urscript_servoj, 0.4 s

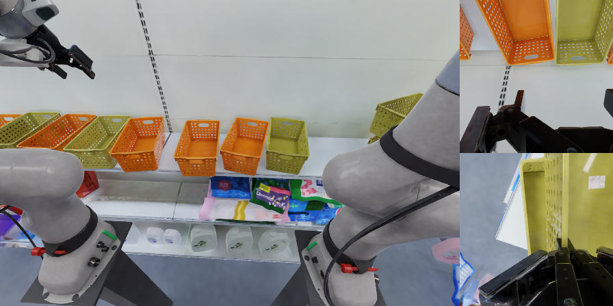R joints -18 1 -33 -118 11 119 5, 368 -788 269, 13 10 -99, 87 46 16, 4. L joints 4 -63 6 -160 1 126 8, 349 425 395, 49 -1 -87, 0 100 -1, 88. Camera -227 -74 622, 74 4 -68, 5 -100 0
servoj([-0.3223, 0.0176, -0.5831, -2.0512, 0.1920, 2.0715, 0.0824]) # right
rq_move(245) # right
servoj([0.0664, -1.1042, 0.1093, -2.7852, 0.0147, 2.1993, 0.1322]) # left
rq_move(0) # left

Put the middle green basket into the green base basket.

servoj([-0.3835, 0.2186, -0.5869, -1.9309, 0.2994, 2.0880, -0.0530]) # right
rq_move(255) # right
